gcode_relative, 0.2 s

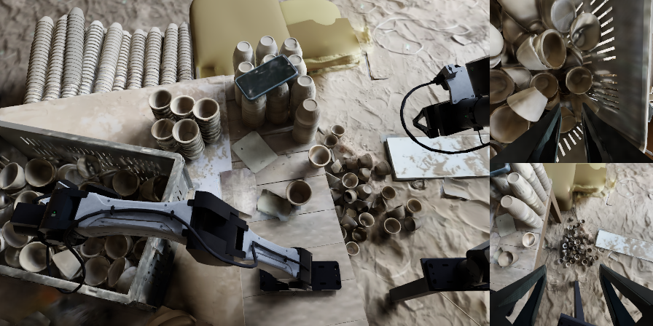R 302 -84 246, 49 18 -85, 31 -95 -2, 77. L 147 652 164, 60 5 -80, 75 -40 53, 30. Camera -140 333 914, 45 1 -89, -1 -100 -2

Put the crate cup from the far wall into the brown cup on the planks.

T1 G91 G1 X0.2 Y0.4 Z-0.3 A-0.1 B-0.1 C-0.3 S77.9
T2 G91 G1 X-0.1 Y2.9 Z-3.5 A-1.0 B-0.8 C0.6 S30.0
